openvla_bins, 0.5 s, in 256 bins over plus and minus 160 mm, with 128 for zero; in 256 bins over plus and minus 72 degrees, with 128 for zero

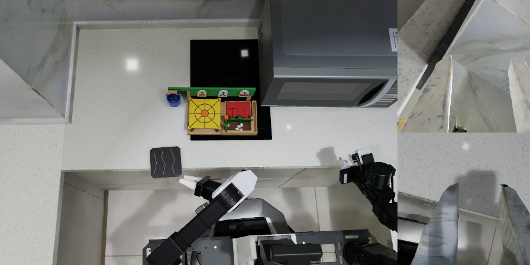R 482 87 1195, -17 -54 82, 97 -22 6, 31. L -50 169 1312, -93 -28 25, -30 14 -94, 39. Camera 1336, 0 -28 -96

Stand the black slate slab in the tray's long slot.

128 128 128 128 128 128 82 132 132 149 94 104 164 97
